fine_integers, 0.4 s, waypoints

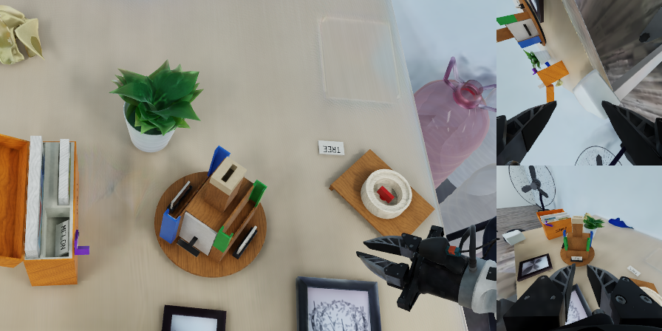R 336 -217 232, 50 70 -51, 82 -57 1, 20. L 96 362 87, 91 7 -41, -40 47 -79, 78. Camera 11 193 1170, 45 -21 -87, -9 -98 19
33648,-21749,23183,-21194,-11065,-12179,1960,9572,36194,8672,-10976,17356,-6198,7773

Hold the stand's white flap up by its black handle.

33649,-21762,23181,-21201,-11074,-12190,2020,9803,35478,6394,-12569,13449,-6801,7756
